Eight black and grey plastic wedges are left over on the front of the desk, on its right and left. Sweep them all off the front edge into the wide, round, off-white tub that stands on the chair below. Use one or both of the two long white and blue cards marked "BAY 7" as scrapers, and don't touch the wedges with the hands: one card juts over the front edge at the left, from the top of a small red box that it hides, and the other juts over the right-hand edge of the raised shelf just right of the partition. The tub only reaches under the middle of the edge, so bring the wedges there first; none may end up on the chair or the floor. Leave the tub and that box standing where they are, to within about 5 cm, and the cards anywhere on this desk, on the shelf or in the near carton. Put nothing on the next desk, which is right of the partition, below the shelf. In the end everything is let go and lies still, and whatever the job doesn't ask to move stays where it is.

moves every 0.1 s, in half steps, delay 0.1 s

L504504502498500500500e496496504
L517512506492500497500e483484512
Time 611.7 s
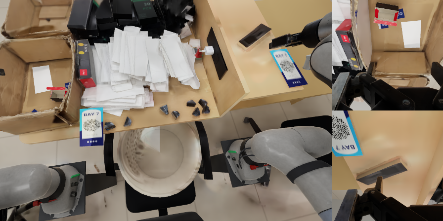C570 R612617359494587548401502485088e620578209 L363620323496588547401504485088e398577177

L539526514483502494500e465466528
L566542521471502491500e442446550
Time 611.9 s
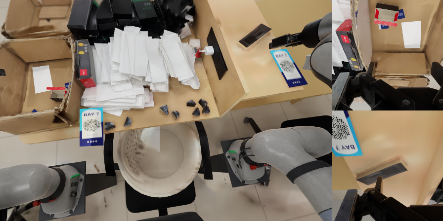C570 R612617359494587548401502485088e620578209 L364622323497589546401504485088e396576177

L591556528461500490500e423424578
L611566532450500495500e411408611
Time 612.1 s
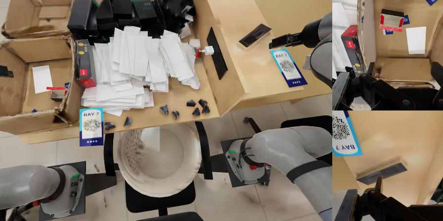C570 R612617359494587548401502485088e620578209 L370627323501592539401507486088e392573180

L625574530441498502500e414396645
L636582525435498509500e426392677
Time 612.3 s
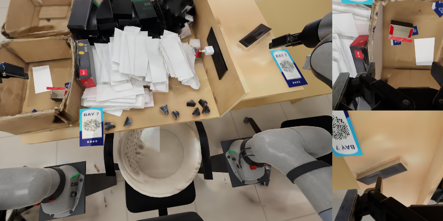C570 R612617359494587548401502485088e620578209 L380633324503596527401508485088e385567187

L645590516431496521500e449396706
L650596504432496533500e479408725
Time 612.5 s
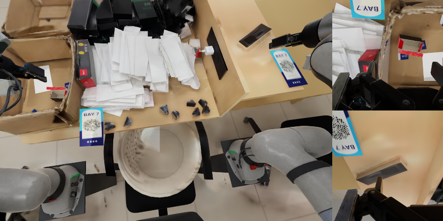C570 R612617359494587548401502485088e620578209 L391640324502599511401503484088e380560198

L652598491437496545500e514426735
L649600478445498558500e553446735
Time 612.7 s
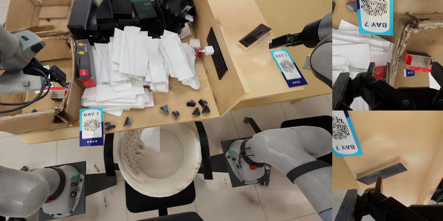C570 R612617359494587548401502485088e620578209 L404648322493600494402493484088e378554213

L643598465454500569500e590468723
L632594456467502577500e623492701
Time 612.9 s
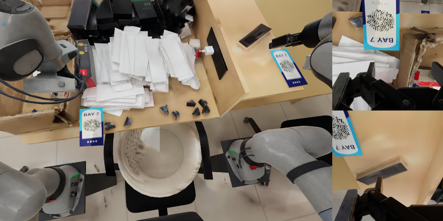C570 R612617359494587548401502485088e620578209 L415657318479596481404476486088e382551229

L620588449479506580500e648512673
L609580446491508580500e662530640
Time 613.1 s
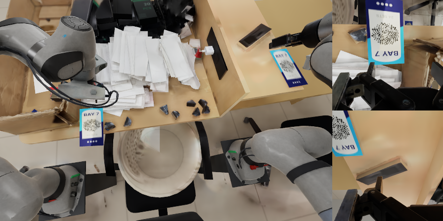C570 R612617359494587548401502485088e620578209 L425664313461588475410457490088e391550242

L595572444500510576500e663544610
L580562446508512569500e656554580
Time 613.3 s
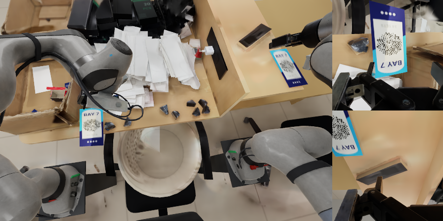C570 R612617359494587548401502485088e620578209 L433671306444579474420441493088e402553250

L565552455515514564500e645556550
L550540463518514554500e628554528
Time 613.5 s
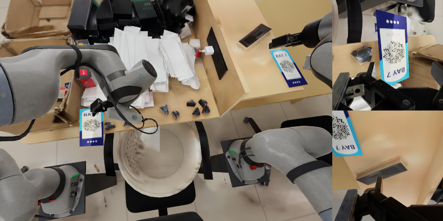C570 R612617359494587548401502485088e620578209 L439677300431569478430429495088e413556255

L537526478518512542500e599546515
L521512494515506530500e566534507
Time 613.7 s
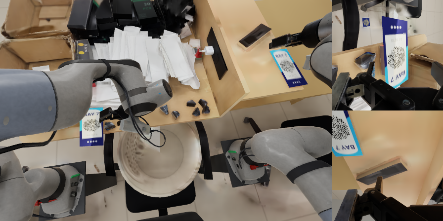C570 R612617359494587548401502485088e620578209 L443681296422561484439421495088e421560257

L507496509510502517500e534520504
L500488516507500509500
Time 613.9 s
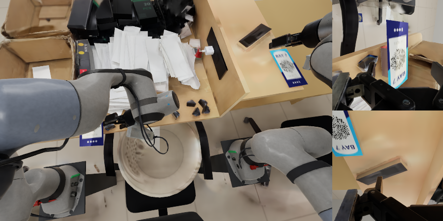C570 R612617359494587548401502485088e620578209 L444683295419557487443418494088e425562257

L498482518506500505500
L496482516506500505500
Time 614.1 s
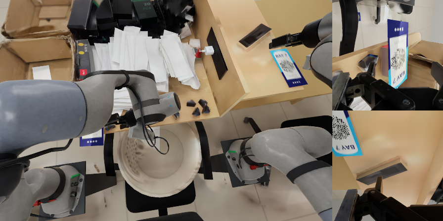C570 R612617359494587548401502485088e620578209 L444683296419557486443418493088e426563258

L497482512506500505500
L499484510504500504500
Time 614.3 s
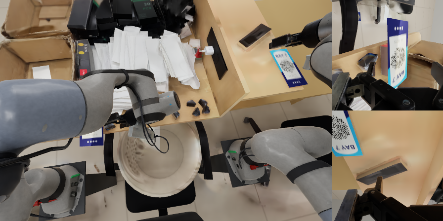C570 R612617359494587548401502485088e620578209 L444682296419557487444418493088e426563258

L499486508
L502490504
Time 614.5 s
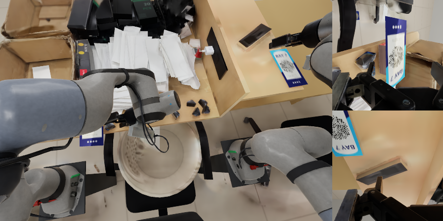C570 R612617359494587548401502485088e620578209 L444681297418556487445417492088e426563258

L500496502
hold
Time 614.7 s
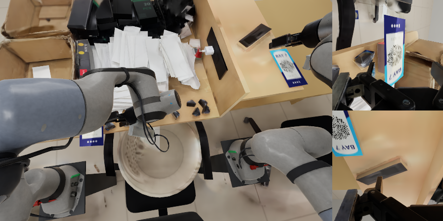C570 R612617359494587548401502485088e620578209 L444680297418556487445417492088e426563258

hold
hold
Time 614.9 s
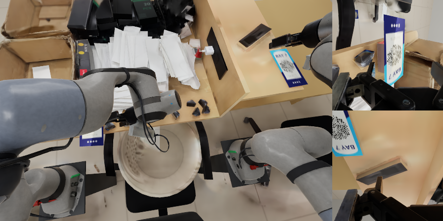C570 R612617359494587548401502485088e620578209 L444680297418556487445417492088e426563257

hold
L492520485500506514467
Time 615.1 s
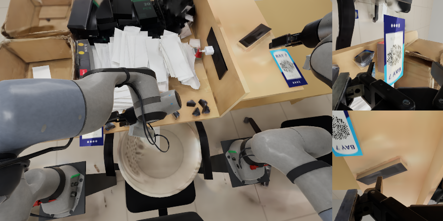C570 R612617359494587548401502485088e620578209 L444680297418556487445417492088e426563257

L485538468499510530467
L481556454499516542468
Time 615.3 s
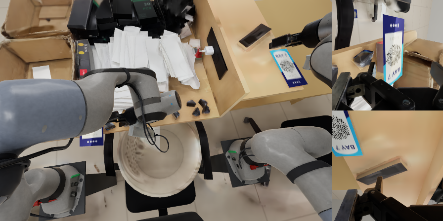C570 R612617359494587548401502485088e620578209 L443680296416552488448415492071e428564257

L482572448499518550484
L486580448498518552500
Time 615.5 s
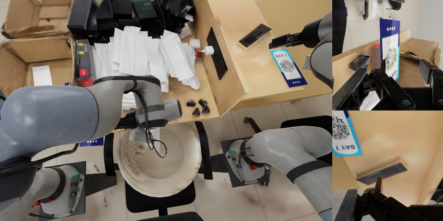C570 R612617359494587548401502485088e620578209 L441684292410542492458409494054e434568257

L489578453498518552500
L484572460497516548485
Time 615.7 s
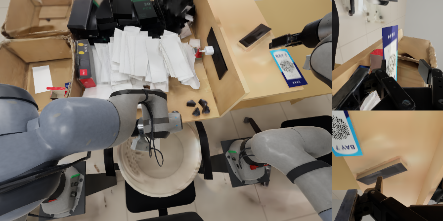C570 R612617359494587548401502485088e620578209 L439689288405530497470405496055e442574258

L480564466497514546485
L464546478496508536486
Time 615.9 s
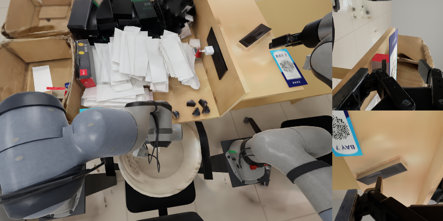C570 R612617359494587548401502485088e620578209 L437694284402518501482402497040e449581257

L457530489497504528500
L456516495496500518500
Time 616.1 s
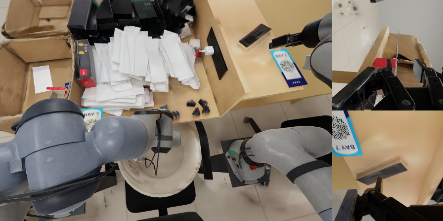C570 R612617359494587548401502485088e620578209 L434697283400509504491400498040e453587257

L458506499497498512500
L462502500497498508500
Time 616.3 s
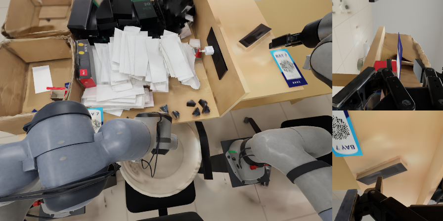C570 R612617359494587548401502485088e620578209 L431698283400504504495400498040e454589258

L462500500495498506500
L462502496496498504500
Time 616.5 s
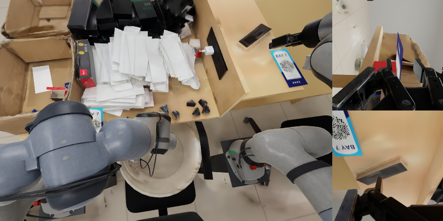C570 R612617359494587548401502485088e620578209 L430698284400503504497400498040e454589258

L462504496496498504500
L464504494
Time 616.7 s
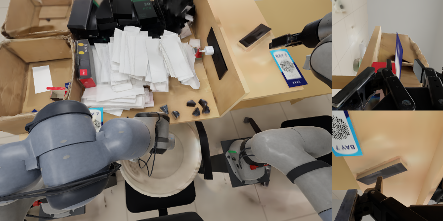C570 R612617359494587548401502485088e620578209 L428697284400501504499400498040e454589258

L464506496496498504500
L466508496
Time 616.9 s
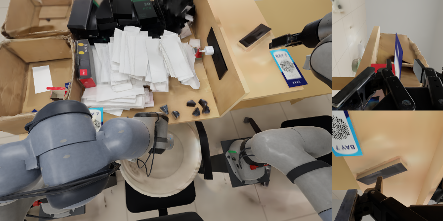C570 R612617359494587548401502485088e620578209 L427697284400500504500400498040e454589259

L472508495
L476510495
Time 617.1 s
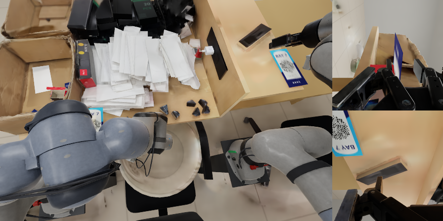C570 R612617359494587548401502485088e620578209 L426697284400499504501400498040e454589259

L481510494
L483510494
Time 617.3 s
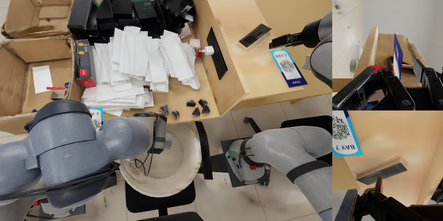C570 R612617359494587548401502485088e620578209 L425697284400499504501400498040e454589259

L485510494
L484510496
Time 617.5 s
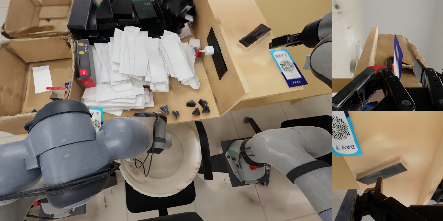C570 R612617359494587548401502485088e620578209 L425697284400498504501400499040e454589259

L486512496
L490508497
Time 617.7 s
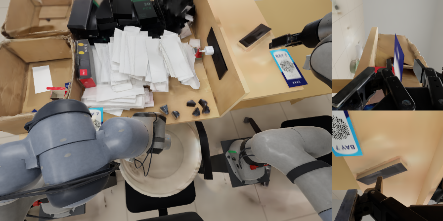C570 R612617359494587548401502485088e620578209 L424698284400499503501400499040e454589259

L496504496
L500502498
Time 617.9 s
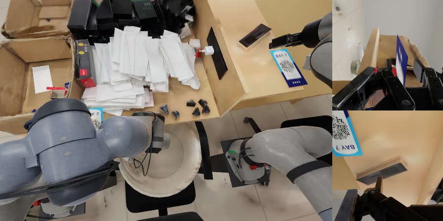C570 R612617359494587548401502485088e620578209 L423698283400499503501400500040e454589260

hold
hold
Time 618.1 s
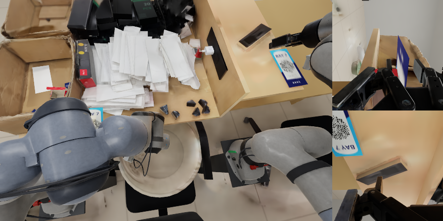C570 R612617359494587548401502485088e620578209 L423699283400500503500400500040e454589260

hold
hold
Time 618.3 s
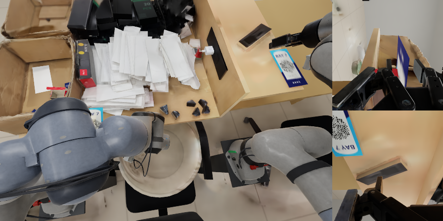C570 R612617359494587548401502485088e620578209 L423699283400500503500400500040e454589260

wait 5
L502498500500500500460
L500498500500500500460
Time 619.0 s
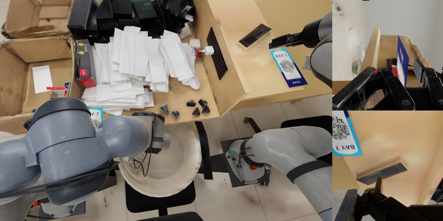C570 R612617359494587548401502485088e620578209 L423698283400500503500400500038e454589260

L500498500500500500461
L500498500500500500476
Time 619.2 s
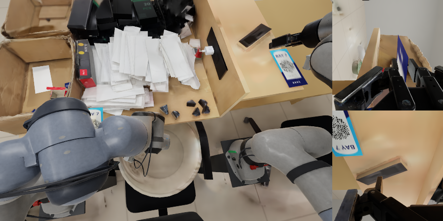C570 R612617359494587548401502485088e620578209 L423698283400500503500400500016e454589260

L498498500500500500491
L498498498
